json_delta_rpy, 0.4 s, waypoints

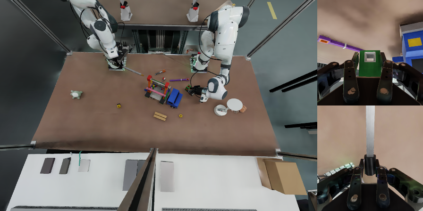R 237 -340 284, 0 -1 -100, 91 -41 0, 24. L 388 333 120, -48 -53 -70, 73 -68 1, 40. Camera 877 25 1053, -31 0 -95, -2 100 0

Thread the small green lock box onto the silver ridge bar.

{"right": {"position": {"x": 0.1, "y": 0.1, "z": -0.2}, "grip": 0.00}, "left": {"position": {"x": -50.3, "y": -37.3, "z": 102.6}, "rotation": {"roll": 1.2, "pitch": -0.2, "yaw": 5.1}, "grip": 0.00}}
